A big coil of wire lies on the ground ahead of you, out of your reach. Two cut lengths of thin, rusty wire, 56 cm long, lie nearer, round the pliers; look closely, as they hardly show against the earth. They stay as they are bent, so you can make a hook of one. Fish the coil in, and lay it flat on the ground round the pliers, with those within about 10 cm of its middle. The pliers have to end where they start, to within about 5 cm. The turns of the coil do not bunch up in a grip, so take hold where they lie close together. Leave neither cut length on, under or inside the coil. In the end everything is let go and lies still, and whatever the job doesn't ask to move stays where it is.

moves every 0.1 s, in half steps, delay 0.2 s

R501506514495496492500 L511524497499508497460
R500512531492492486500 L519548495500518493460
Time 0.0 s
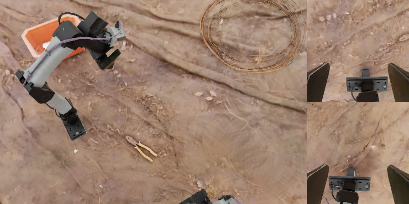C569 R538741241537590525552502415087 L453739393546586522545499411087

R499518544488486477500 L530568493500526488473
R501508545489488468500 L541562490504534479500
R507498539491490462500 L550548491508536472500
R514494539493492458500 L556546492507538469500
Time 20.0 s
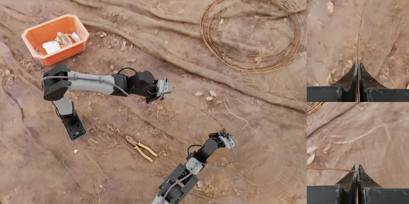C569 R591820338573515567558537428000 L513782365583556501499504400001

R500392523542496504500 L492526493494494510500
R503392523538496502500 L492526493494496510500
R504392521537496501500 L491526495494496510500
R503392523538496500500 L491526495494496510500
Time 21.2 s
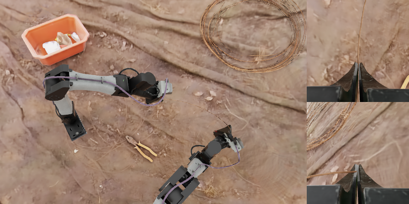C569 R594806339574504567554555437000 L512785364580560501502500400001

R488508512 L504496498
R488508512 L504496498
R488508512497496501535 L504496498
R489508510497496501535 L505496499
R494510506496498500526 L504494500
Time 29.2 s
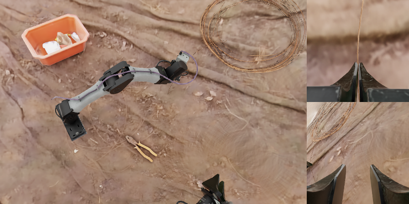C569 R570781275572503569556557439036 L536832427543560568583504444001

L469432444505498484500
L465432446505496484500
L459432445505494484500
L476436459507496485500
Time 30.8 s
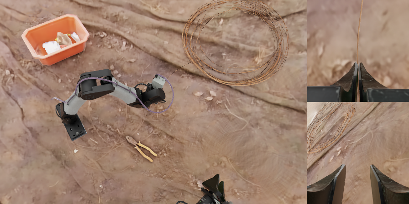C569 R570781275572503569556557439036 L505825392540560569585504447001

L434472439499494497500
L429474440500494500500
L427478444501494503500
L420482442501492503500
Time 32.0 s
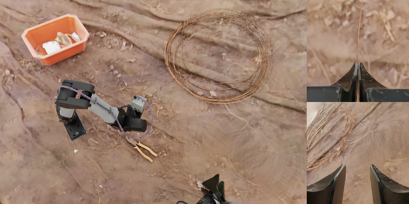C569 R570781275572503569556557439036 L483821363541559569586499450001

L401488459504490509500
L399486462504490509500
L403484467505490510500
L434484497506490509500
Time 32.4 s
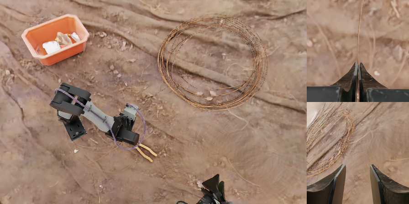C569 R570781275572503569556557439036 L473821351540560569587499451001

L467484527508490507500
L500486549509492505500
L523486558511494502500
L537472558511500497500
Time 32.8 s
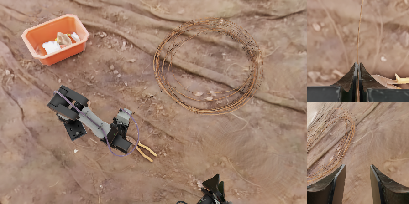C569 R570781275572503569556557439036 L467821348537560570588500453001

L548458552512504496500
L542416542515506495500
L539374533515506490500
L536338526516506486500
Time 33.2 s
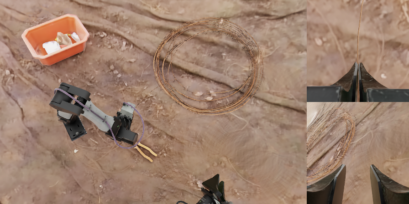C569 R570781275572503569556557439036 L471821355535559573590500457001

L521328531518502490500
L495382535518500501500
L477438530517500510500
L466478526516500517500
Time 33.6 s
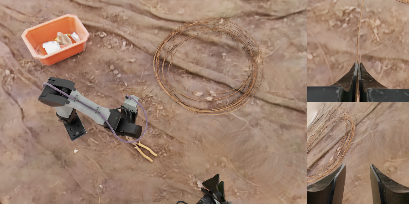C569 R570781275572503569556557439036 L480802356543553573589490455001

L469486524512500514500
L476484520510500511500
L477484519509500508500
L481484516508500507500
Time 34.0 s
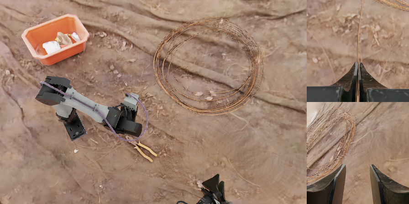C569 R570781275572503569556557439036 L480796358543551575589492454001

L487486511505500503500
L491492506
L495500504
hold
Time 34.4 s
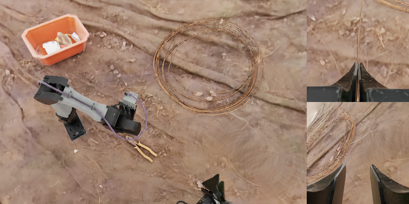C569 R570781275572503569556557439036 L478794360541550576589497454001

hold
hold
hold
hold
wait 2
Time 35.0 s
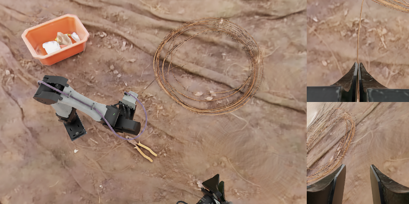C569 R570781275572503569556557439036 L478794360541550577589498454001

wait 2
L504500498
L506498525
L506496553
L510494576499502497500
L519492577499506495500
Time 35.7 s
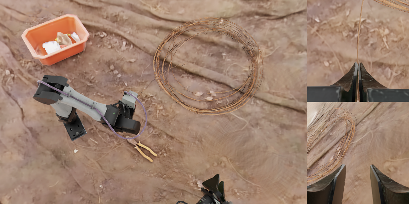C569 R570781275572503569556557439036 L477794361540550577589500454001

L529494571497512493500
L533496541496514495500
L538494542494516494500
L539492547495518492500
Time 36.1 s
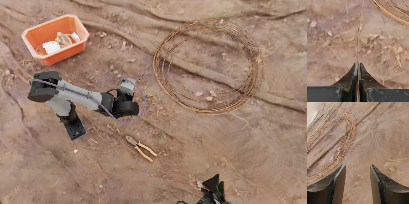C569 R570781275572503569556557439036 L474793379535548580591501459001

L535492566495516492500
L533490546496514491500
L542486542497518489500
L544488550497518489500
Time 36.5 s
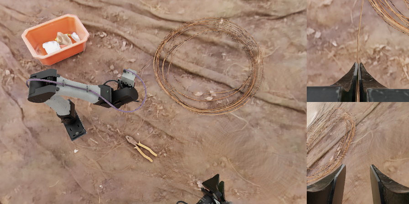C569 R570781275572503569556557439036 L474794390535549580591502459001

L540488569497518489500
L540492550497516489500
L545494546497520489500
L548498552496520491500
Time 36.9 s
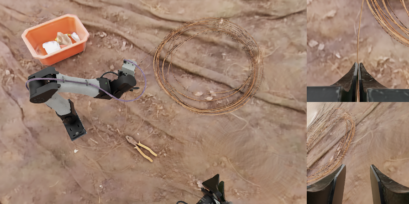C569 R570781275572503569556557439036 L475792401536548580591501458001

L548496571496518491500
L548490555499516490500
L562478556500520484500
L567470564502520480500
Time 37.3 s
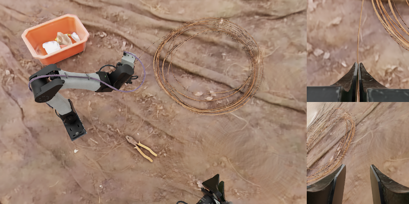C569 R570781275572503569556557439036 L473794409536551578590502457001

L563470585502518480500
L558472566503516483500
L560472562503520483500
L562474568503520483500
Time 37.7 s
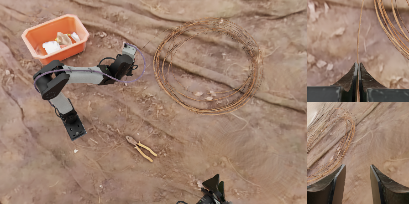C569 R570781275572503569556557439036 L474794419537551577590501456001

L559474587503520483500
L554476570505516484500
L555476568505518484500
L557476572505520484500
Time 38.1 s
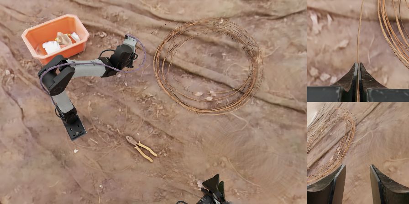C569 R570781275572503569556557439036 L475794432538552577590500456001

L557478591505520484500
L549478574506516487500
L551482571506518487500
L551484573506520487500
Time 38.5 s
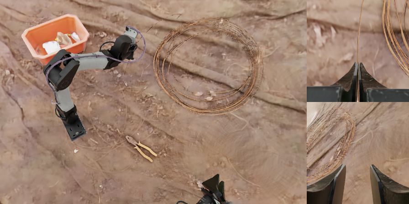C569 R570781275572503569556557439036 L475794443539552576589500455001

L550486591503520488500
L541490572503516488500
L540492569502518489500
L542498565500520493500
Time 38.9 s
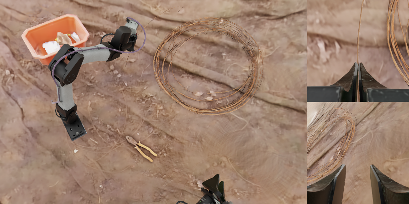C569 R570781275572503569556557439036 L477793455541550576589499454001

L545500584500520493500
L535504566500516493500
L532508564499516495500
L535512566498518496500
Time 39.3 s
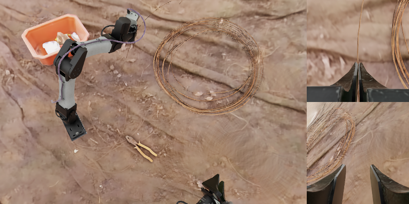C569 R570781275572503569556557439036 L478792467542549576588498452001

L538508584499520495500
L533510562497518493500
L529526557496518495500
L533538557496518495500
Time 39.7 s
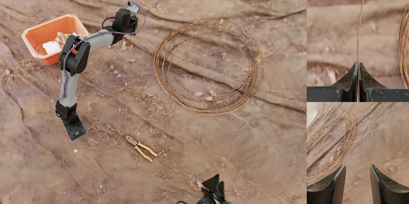C569 R570781275572503569556557439036 L478792479543549576587498451001

L537548574497518493500
L530544551496516495500
L527558537496516495500
L530568528499516495500
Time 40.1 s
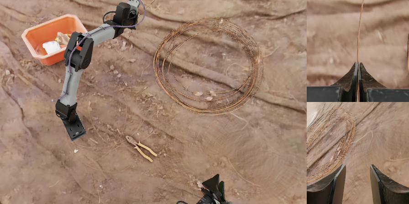C569 R570781275572503569556557439036 L478796489544549575587498450001

L537580536501518491500
L533564530502516492500
L532562524505514489500
L536554522510514487500
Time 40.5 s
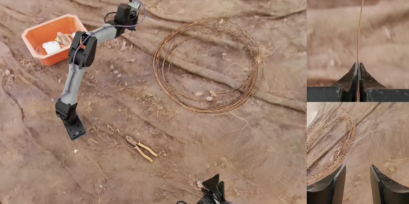C569 R570781275572503569556557439036 L477808492543554572586498449001

L542556523514514485500
L538556518511514486500
L537558513507514488500
L534552509507514488500
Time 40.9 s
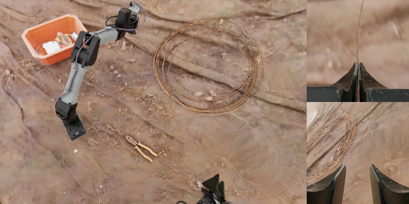C569 R570781275572503569556557439036 L477817494543554572586498449001

L534546509508514486500
L533544508508514486500
L531540507507514488500
L530538504506512490500
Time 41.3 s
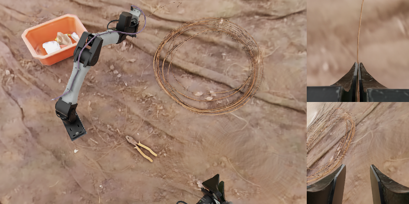C569 R570781275572503569556557439036 L478824494544554572586498449001

L528538503503512490500
L528542500503512490500
L526544499503512490500
L526550499502512492500
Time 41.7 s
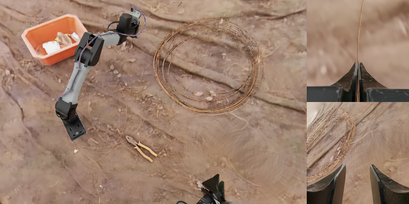C569 R570781275572503569556557439036 L478826495545552573586498449001

L525550497500512493500
L525548494500512493500
L524548491497512493500
L524548491497512493500
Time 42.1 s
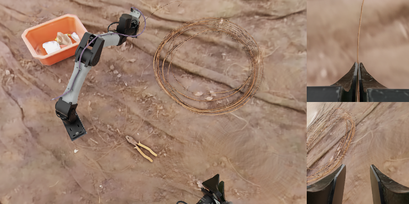C569 R570781275572503569556557439036 L478826496545550574586498449001

L525548489496514495500
L525548489496514495500
L522546487496512495500
L518540483494512499500
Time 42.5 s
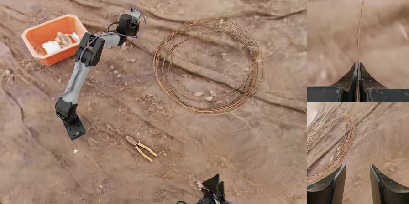C569 R570781275572503569556557439036 L479827497546548575586498449001

L514532481493508500500
L512526479492508502500
L512524479492508502500
L513524478492508502500
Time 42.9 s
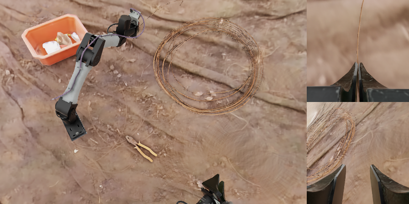C569 R570781275572503569556557439036 L479829498548546575585497447001

L512524479492506502500
L511524478492506502500
L511524478492506502500
L510524480492506502500
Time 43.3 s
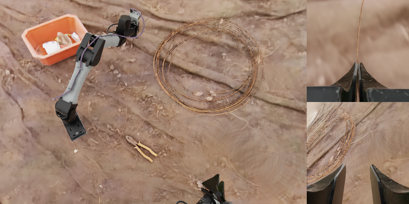C569 R570781275572503569556557439036 L479829498549546574585496447001

L510522480491506504500
L509522482492504505500
L506520483492504505500
L506520483492504505500
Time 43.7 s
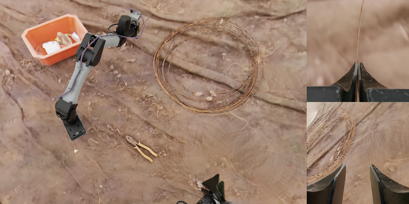C569 R570781275572503569556557439036 L480829498550546574584496446001

L506518483492502505500
L505518484493502503540
L505516484493502503540
L503502495499500502540
L500496500500500500540
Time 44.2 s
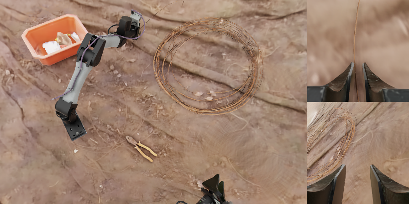C569 R570781275572503569556557439036 L480832496550549572583495445011

L498496499500498500540
L495498501500498500526
L491498504500496500508
L490498505
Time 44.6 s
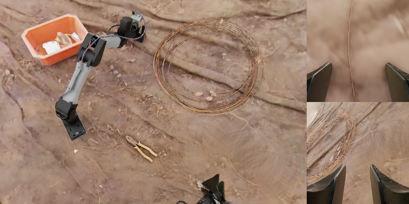C569 R570781275572503569556557439036 L482832495551549570582495443079

L490498505
L490498505
L490498505
L490470505
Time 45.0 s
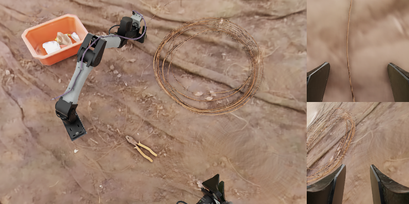C569 R570781275572503569556557439036 L482832495552549570582495443086

L490442505
L496402491501502505500
L504360479504506509500
L516360458508518514500
L528366454519526514500
L521376477525520508500
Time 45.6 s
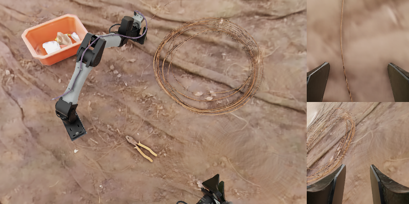C569 R570781275572503569556557439036 L482832491551555566581495442086

L519388481527522509500
L520390479529526510500
L514386497529520506500
L523378493532524505500
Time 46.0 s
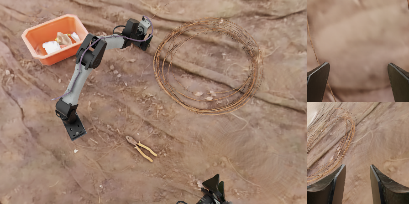C569 R570781275572503569556557439036 L488829476555564554569502427086

L531374488534528506500
L532378475534532509500
L537380466533536511500
L537384466532538513500
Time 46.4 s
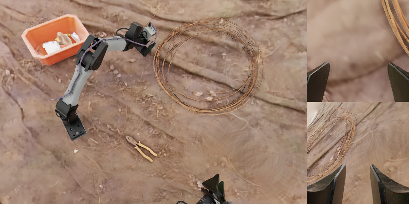C569 R570781275572503569556557439036 L492828466557569545554510417086

L536388468532538513500
L532392470531538514500
L530394469529538513500
L531396468529538513500
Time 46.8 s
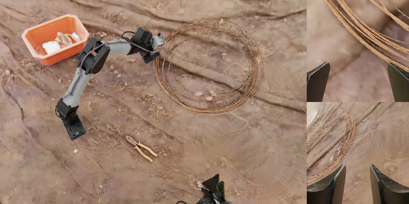C569 R570781275572503569556557439036 L499826453558574534531519407086

L535392472529538513500
L541388476530538511500
L546382479532538510500
L545380483533538508500
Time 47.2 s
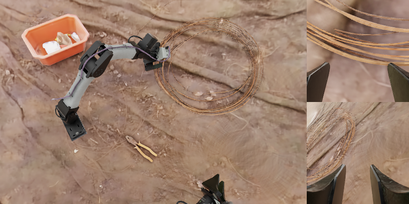C569 R570781275572503569556557439036 L503828439553582521503522403086

L544384482532536510500
L541390483532536510500
L542396481530536511500
L538408476531534514500
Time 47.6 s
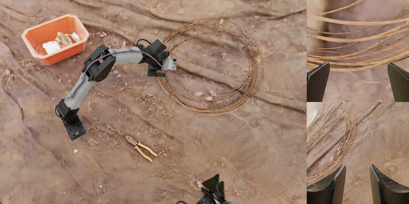C569 R570781275572503569556557439036 L509825426548587510475524406086

L534418474529534518500
L532436470527534521500
L529452468526534523500
L509462494522520518500
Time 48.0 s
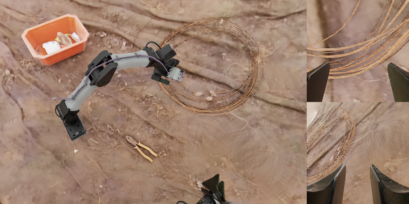C569 R570781275572503569556557439036 L517817414543590505451527417086

L507462492520520517500
L514454488522522518500
L520450502522516511500
L518474497520516510500
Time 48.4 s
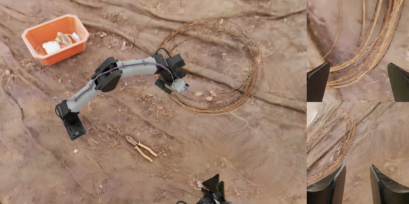C569 R570781275572503569556557439036 L521818403532595500433523429086

L512498491519514511500
L512506503520512510500
L509510520520504502500
L507502535518498497500
